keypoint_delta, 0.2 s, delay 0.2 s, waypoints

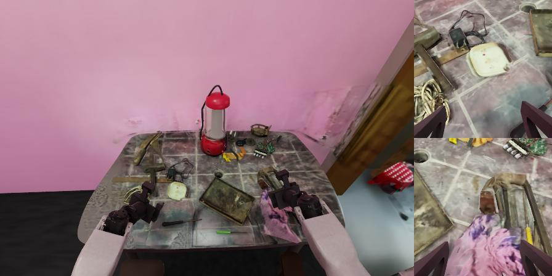R 301 757 466, -17 68 72, 94 -11 32, 72. L -208 759 418, 31 62 72, 89 8 -46, 75. Base. Camera 896, 1 69 72, 100 -1 0

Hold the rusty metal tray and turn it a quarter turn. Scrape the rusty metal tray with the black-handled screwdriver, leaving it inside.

R490508513493503482472508494 L494509500515497480540501496 B500500500
